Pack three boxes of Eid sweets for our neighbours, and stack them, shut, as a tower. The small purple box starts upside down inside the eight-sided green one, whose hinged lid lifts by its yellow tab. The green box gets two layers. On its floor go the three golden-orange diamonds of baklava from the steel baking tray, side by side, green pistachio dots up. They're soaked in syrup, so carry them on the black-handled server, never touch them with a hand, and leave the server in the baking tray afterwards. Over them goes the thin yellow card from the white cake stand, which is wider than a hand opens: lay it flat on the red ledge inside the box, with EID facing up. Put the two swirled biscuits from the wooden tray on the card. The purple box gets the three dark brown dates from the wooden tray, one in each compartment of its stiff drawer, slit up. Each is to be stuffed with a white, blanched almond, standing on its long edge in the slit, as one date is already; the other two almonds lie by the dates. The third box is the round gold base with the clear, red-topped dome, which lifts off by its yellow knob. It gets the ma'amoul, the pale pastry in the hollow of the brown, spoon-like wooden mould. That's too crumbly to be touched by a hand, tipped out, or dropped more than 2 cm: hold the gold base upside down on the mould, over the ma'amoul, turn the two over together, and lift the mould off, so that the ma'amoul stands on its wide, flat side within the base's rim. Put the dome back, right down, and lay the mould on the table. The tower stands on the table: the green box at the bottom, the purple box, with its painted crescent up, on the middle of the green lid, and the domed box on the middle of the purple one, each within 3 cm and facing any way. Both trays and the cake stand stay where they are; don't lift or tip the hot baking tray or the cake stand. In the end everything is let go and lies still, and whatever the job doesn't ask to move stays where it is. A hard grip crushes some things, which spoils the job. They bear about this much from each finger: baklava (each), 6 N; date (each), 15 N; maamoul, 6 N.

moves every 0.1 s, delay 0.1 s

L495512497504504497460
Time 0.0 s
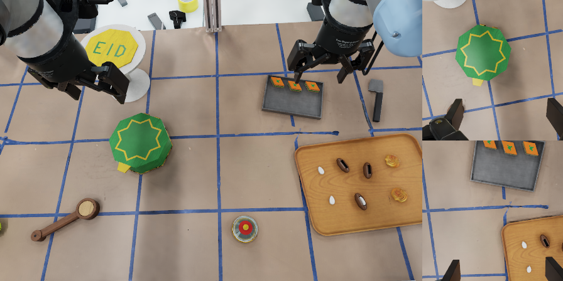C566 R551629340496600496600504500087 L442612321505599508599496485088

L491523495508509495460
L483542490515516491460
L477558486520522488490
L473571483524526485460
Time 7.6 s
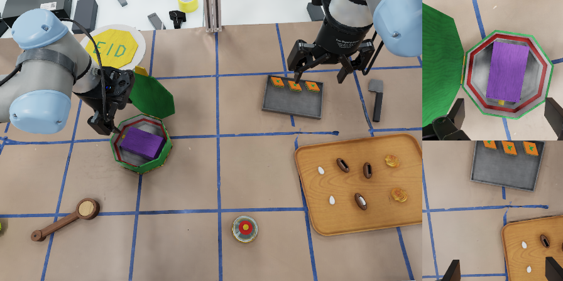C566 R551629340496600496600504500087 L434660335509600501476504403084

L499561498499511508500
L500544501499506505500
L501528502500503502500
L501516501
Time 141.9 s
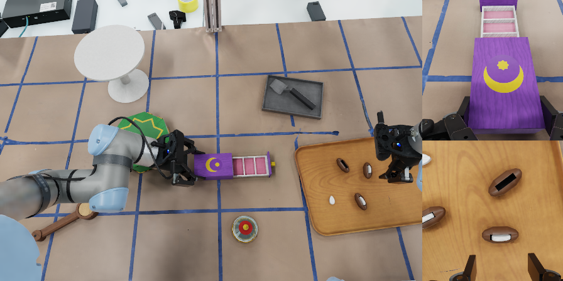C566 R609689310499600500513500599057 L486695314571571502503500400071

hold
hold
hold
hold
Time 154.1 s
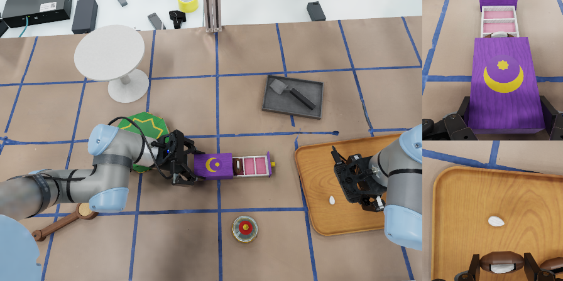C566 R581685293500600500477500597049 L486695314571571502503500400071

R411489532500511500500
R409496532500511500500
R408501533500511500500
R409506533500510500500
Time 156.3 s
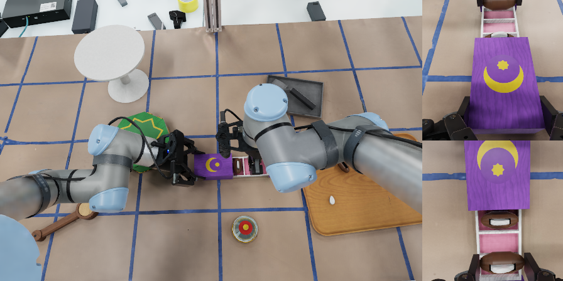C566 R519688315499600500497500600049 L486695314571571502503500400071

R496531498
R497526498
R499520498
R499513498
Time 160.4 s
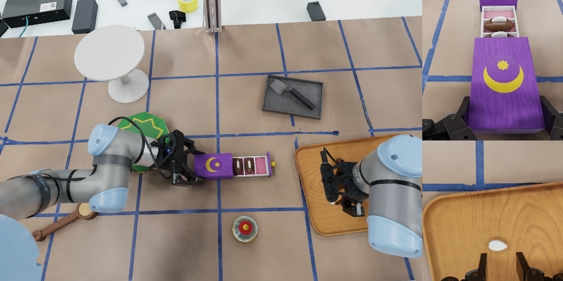C566 R577692290500600500496500600033 L486695314571571502503500400071

R489515497500509500500
R488521497501509500500
R488525496500509500500
R492522497500506500500
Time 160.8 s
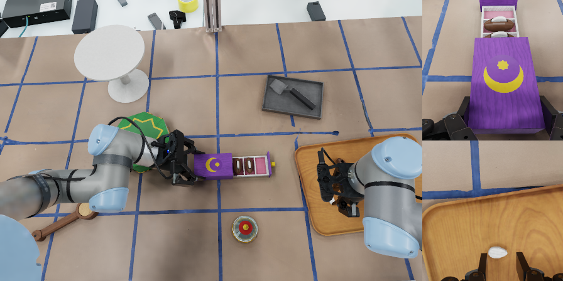C566 R575694290500600500501500600033 L486695314571571502503500400071

R495517498500504500500
R497511498
R499507498
R500503498500500500489
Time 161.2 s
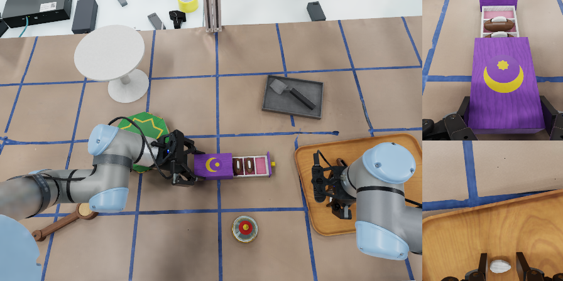C566 R573699290500600500505500600033 L486695314571571502503500400071

R500502499500500500489
R500501499500500500489
hold
hold
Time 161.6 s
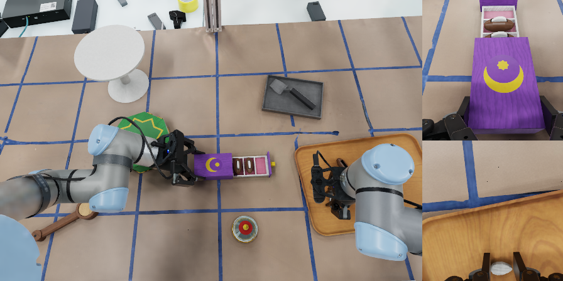C566 R573699290500600500505500600025 L486695314571571502503500400071

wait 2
R500489500
R500477500
R505465507498497506500
R510456516497493513500
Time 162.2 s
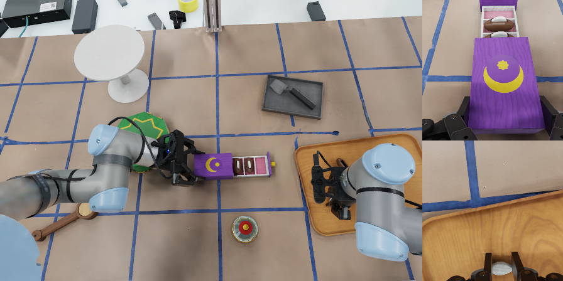C566 R573698289500600500505500600023 L486695314571571502503500400071

R516462524496489520500
R521470530495486526500
R525479534494485530500
R527486537494484533500
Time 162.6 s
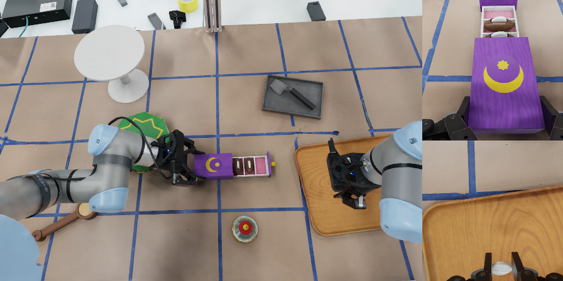C566 R576689294486599496497504600023 L486695314571571502503500400071

R528489538493483534500
R529491539493483535500
R529492539493483535500
R529493539493483535500
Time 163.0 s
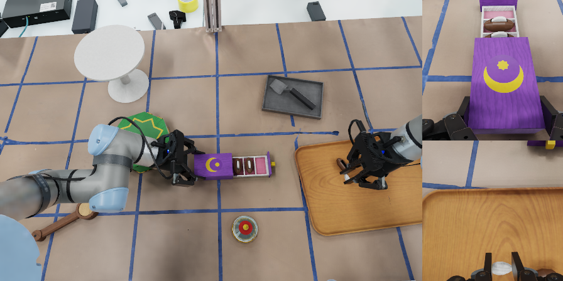C566 R583686303461591486481507598023 L486695314571571502503500400071

R529493539493484535500
R529493538493484535500
R529496536492485536500
R528498533491487536500
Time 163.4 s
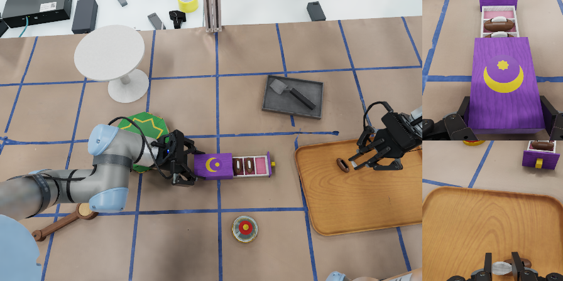C566 R589685312440575473465506594023 L486695314571571502503500400071

R527502528489490536500
R525505524488493536500
R523508519487496535500
R521510516486498534500
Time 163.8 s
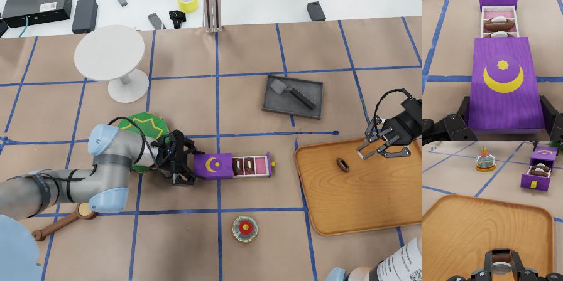C566 R596685319424551461455502589023 L486695314571571502503500400071

R516508511489499525500
R511506507492500517500
R506503504495500509500
R503501502498500505500
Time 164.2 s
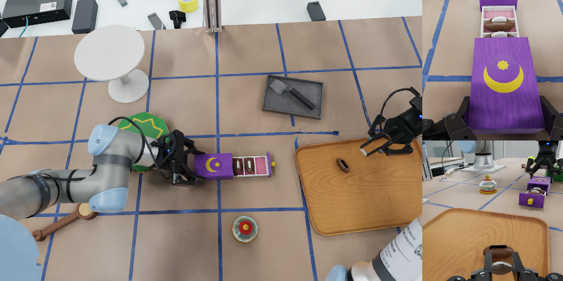C566 R600688322415529456454500589023 L486695314571571502503500400071

R502500501
hold
hold
R492500496
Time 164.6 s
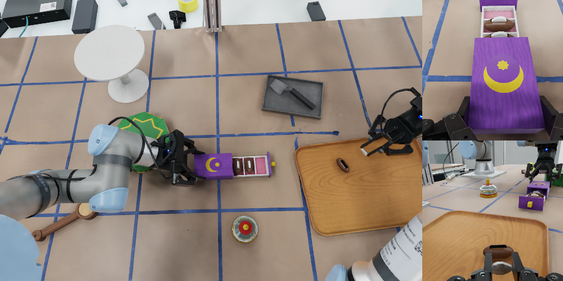C566 R600688322414526455454500589023 L486695314571571502503500400071

R484501492
R475502486
R469501483
R467502482
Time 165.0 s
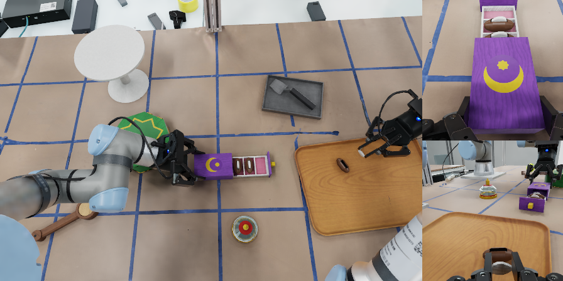C566 R598688320414525455454500589023 L486695314571571502503500400071

R466503481
R472504484
R478505488
R484505491
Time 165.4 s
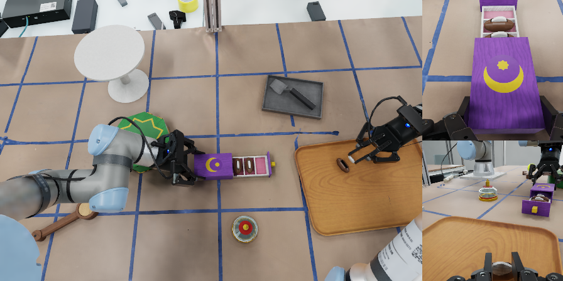C566 R590689316414525455454500589023 L486695314571571502503500400071

R488506493
R490506495
R491506495
R493504496
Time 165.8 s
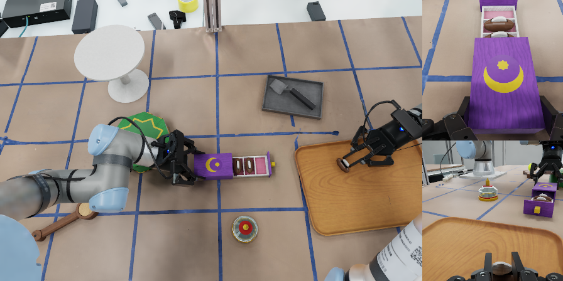C566 R587691315414525455454500589023 L486695314571571502503500400071

R495503497
R497502499
hold
hold
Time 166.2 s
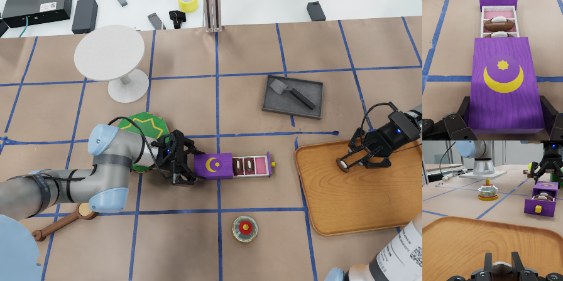C566 R586692314414525456454500589023 L486695314571571502503500400071

hold
R500500500500499499507
R500500500500499499507
R500499500500499499507
R500499500500499499507
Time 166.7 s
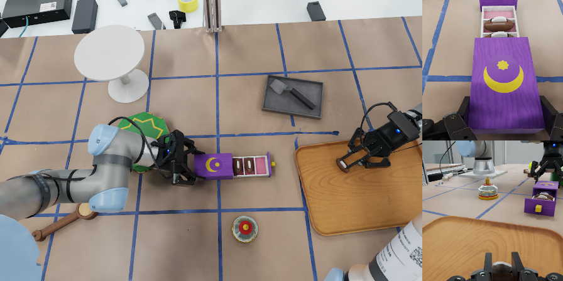C566 R586692314414526455454500589024 L486695314571571502503500400071

hold
hold
hold
hold
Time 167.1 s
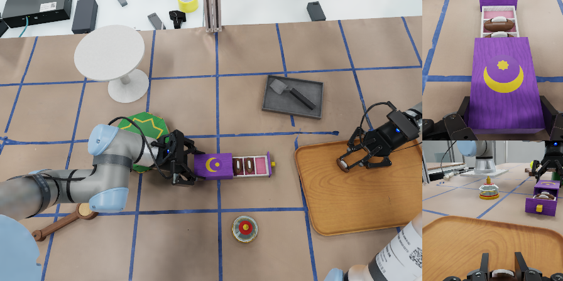C566 R586692314415526454453500588030 L486695314571571502503500400071

R504491502
R508482504
R510480505505501491527
R511480505509501483527
R509487504514501473527
R507494503517500467527
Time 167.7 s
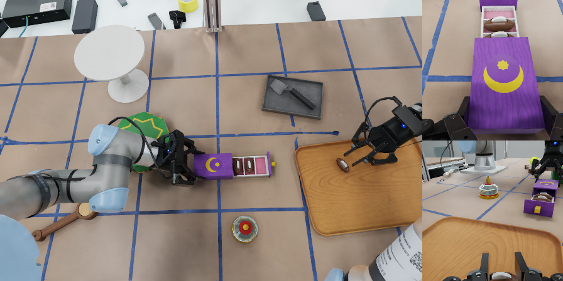C566 R588687315417533456453500588034 L486695314571571502503500400071

R505499502519500463517
R504502502521500462500
R503504502521500461500
R503504502522501461500
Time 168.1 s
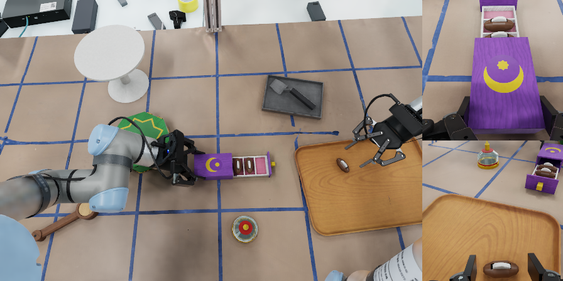C566 R589687316431562463453500588056 L486695314571571502503500400071

R503504501522501460500
R503504501522501460500
R503503501522501460500
R504503502521500460500
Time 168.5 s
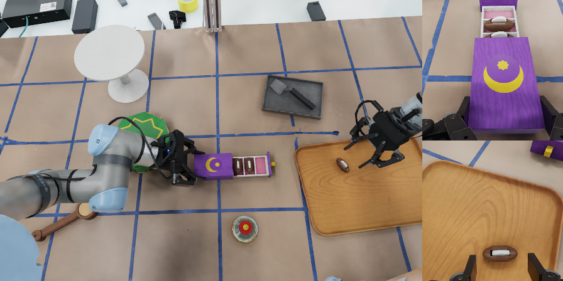C566 R590688316456587476453500588056 L486695314571571502503500400071

R504502502521500461500
R504502502521500462500
R503501501516500472500
R501500500511501481500
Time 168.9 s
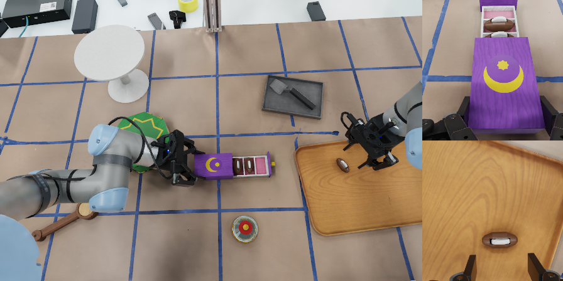C566 R591689317487599492453501588056 L486695314571571502503500400071

R500500499506501489500
R500501499503501495500
hold
hold
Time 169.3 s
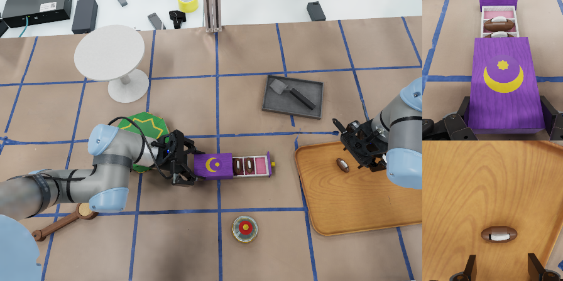C566 R591688317500600500453500588056 L486695314571571502503500400071

hold
hold
hold
hold
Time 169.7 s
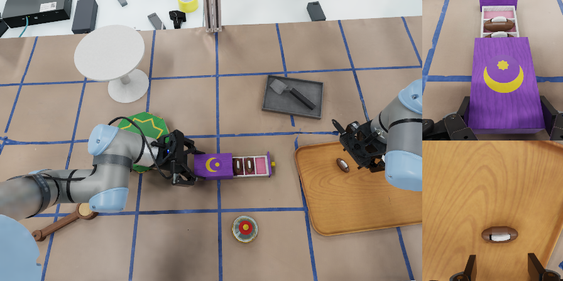C566 R591689317500600500454500589056 L486695314571571502503500400071

hold
R495505498
R491511495
R488518494
R486524493
R489526494
R492526496
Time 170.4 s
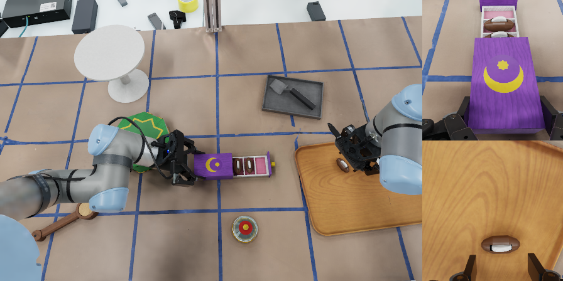C566 R589692315500600500454500589056 L486695314571571502503500400071

R495521498
R497516499
R498510499
R499506500
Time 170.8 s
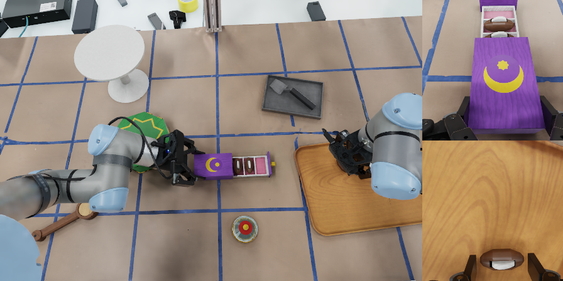C566 R587697315500600500454500589056 L486695314571571502503500400071

R499503500500501500492
R500502500500501500492
R500501500500501500492
hold
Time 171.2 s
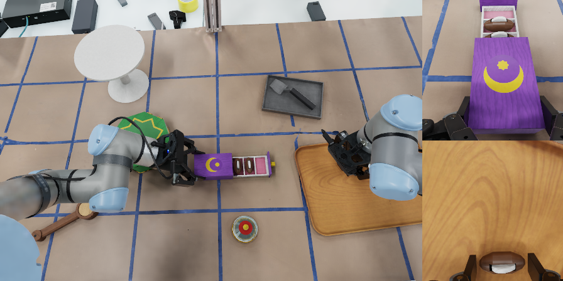C566 R587698315500600500454500589054 L486695314571571502503500400071

hold
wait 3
R499489500
R499477500
R485462500500504500500
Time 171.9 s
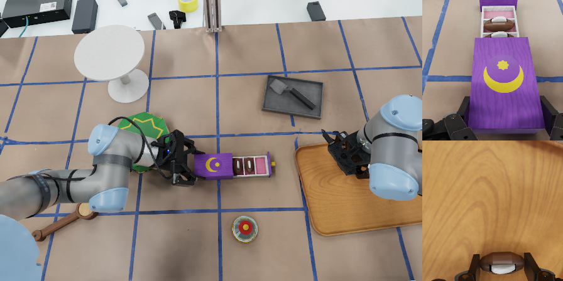C566 R587698315500600500455500589049 L486695314571571502503500400071

R472448501500508500500
R449452501500514500500
R431458501500520500500
R417471501500524500500
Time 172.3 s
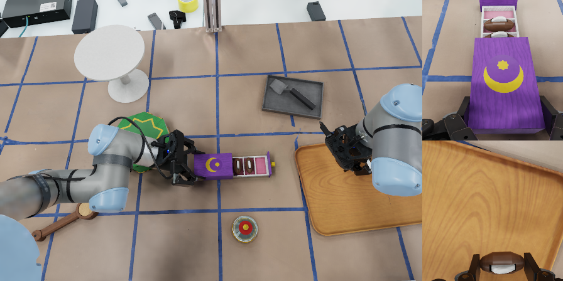C566 R581689315500600500460500592049 L486695314571571502503500400071

R408481501500526499500
R404491501500526499500
R402499500500525499500
R404507500500521500500
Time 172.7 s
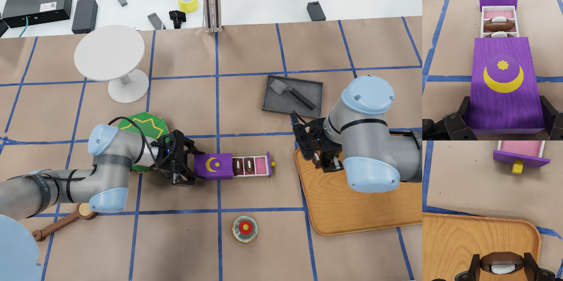C566 R560683315500600500480500598049 L486695314571571502503500400071

R406512500500516500500
R418513500500511500500
R430513500500506500500
R451509500500503500500
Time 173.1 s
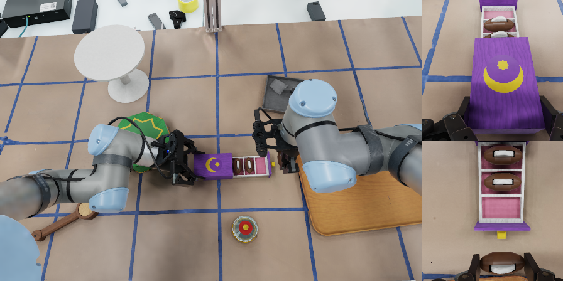C566 R538686315500600499494501600049 L486695314571571502503500400071

R469506501
R483503501
R492501501
R496500501
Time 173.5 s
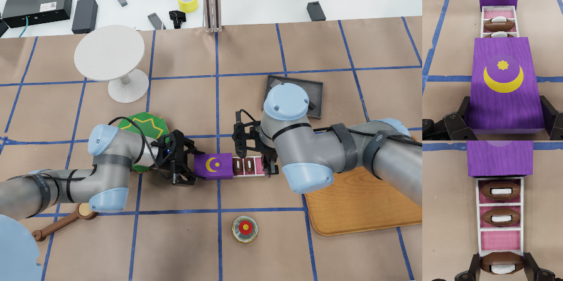C566 R529688315500600499496501600049 L486695314571571502503500400071

R498499501
hold
hold
hold
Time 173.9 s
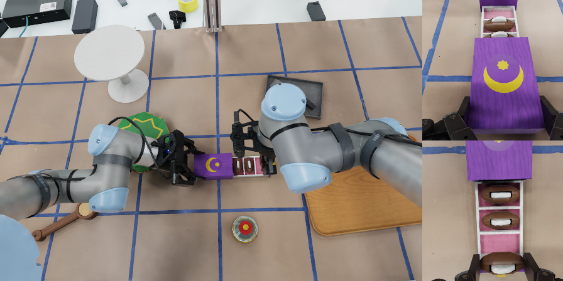C566 R528688315500600499496501600049 L486695314571571502503500400071

hold
R499509499
R496518499
R496526499
R496530499
R497526499
R498520499
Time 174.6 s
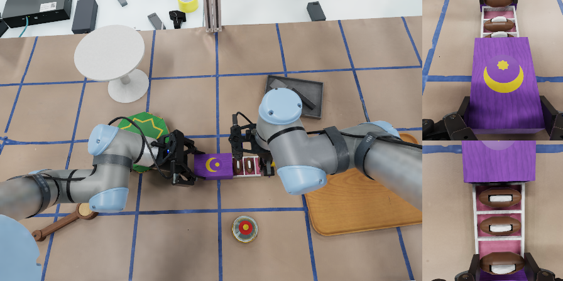C566 R527693315500600500496500600049 L486695314571571502503500400071

R499513499
R500508499
R500504499500501500507
R500502499500501500507
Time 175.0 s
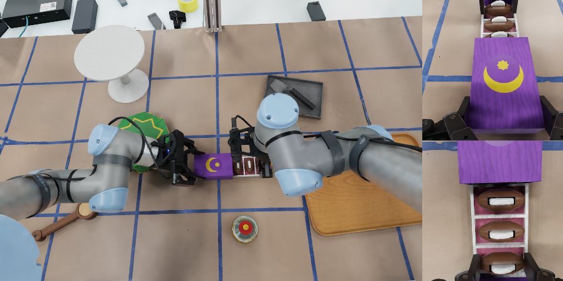C566 R527696315500600500496500600049 L486695314571571502503500400071

R500501499500501500507
R500501499500500500507
hold
hold
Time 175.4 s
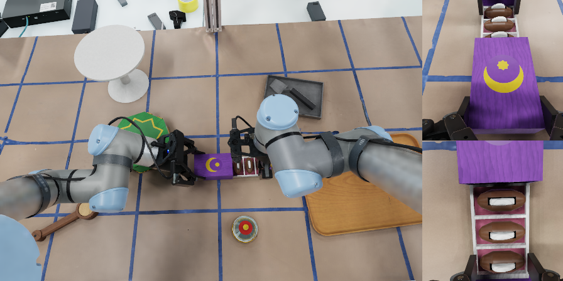C566 R527697315500600500497500600056 L486695314571571502503500400071

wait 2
R500487500
R500476500
R509470501500500507470
R517466502500500514470
R527474502500500522470
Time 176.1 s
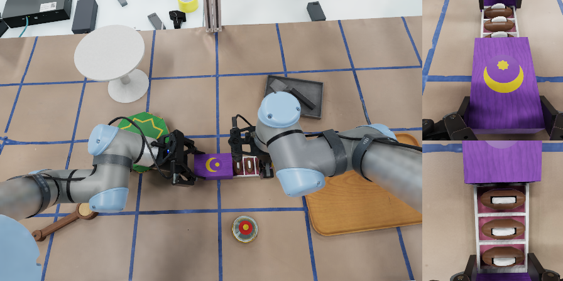C566 R527693315499600499496501600056 L486695314571571502503500400071

R535482502500501527490
R534498502500501527480
R530511502500501526495
R515521502500500519500
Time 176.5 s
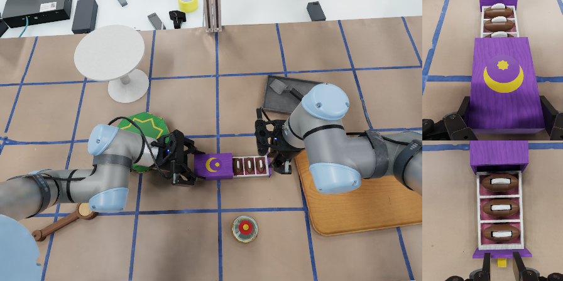C566 R534689315479598498496501600025 L486695314571571502503500400071

R501527501500500513500
R486522500500500507500
R476516500500500504500
R470509499
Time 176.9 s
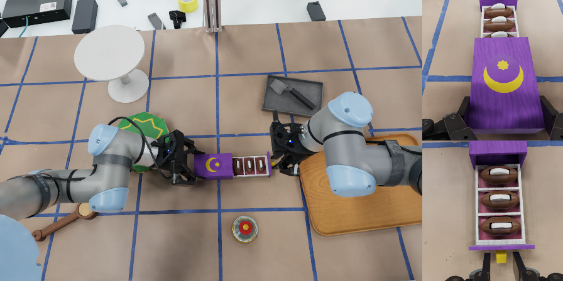C566 R536694316467594499496500600025 L486695314571571502503500400071

R466505499
R464502499
R464500500
R463500500
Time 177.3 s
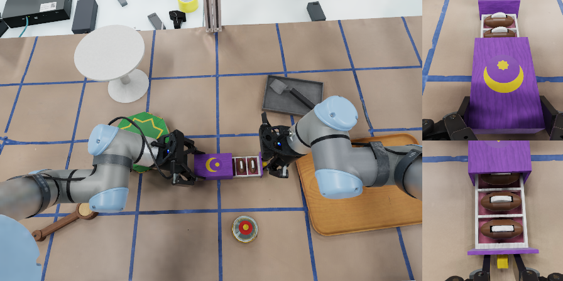C566 R528696315466594498496500600025 L486695314571571502503500400071

R463499500
R463499500
R463499499
R465499500
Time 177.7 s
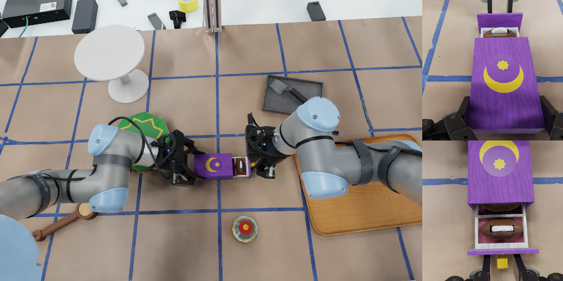C566 R520696315466594498496500600025 L486695314571571502503500400071

R467500500
R473500500
R478500500
R484500500
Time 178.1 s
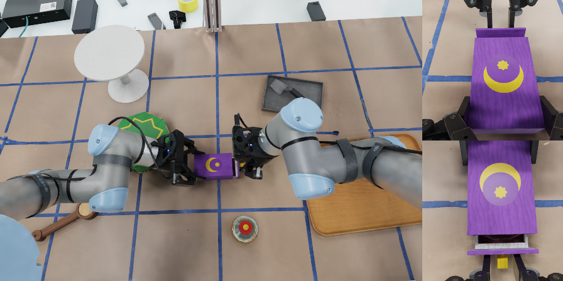C566 R512696315465594498496500600025 L486695314571571502503500400071

R489499500
R493499501
R496499501
R498499501
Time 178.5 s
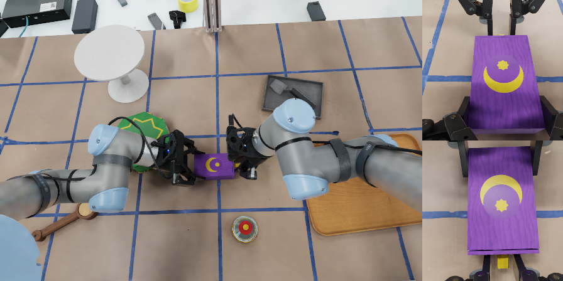C566 R509696314466594498496500600025 L486695314571571502503500400071

R498499501
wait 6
R507494501
R516490501
R526476501
R534465501
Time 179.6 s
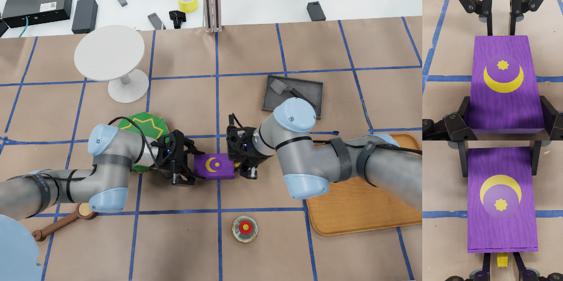C566 R510695315466594498496500600025 L486696314571571502503500400071

R534453492501498498510 L500488500
R532445482501495495510 L500475500
R522450461503489490510 L498458501
R512458442504483486510 L496443502
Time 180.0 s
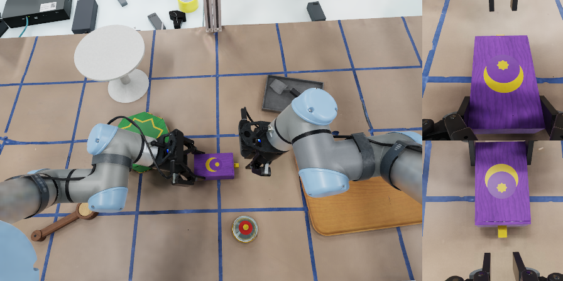C566 R518685313467594498494500600028 L486693313571571502503500400071

R504470426505479483500 L478440509
R498479416505476481500 L461440515
R496488413505475480500 L440450522
R495494413505475480500 L425459528
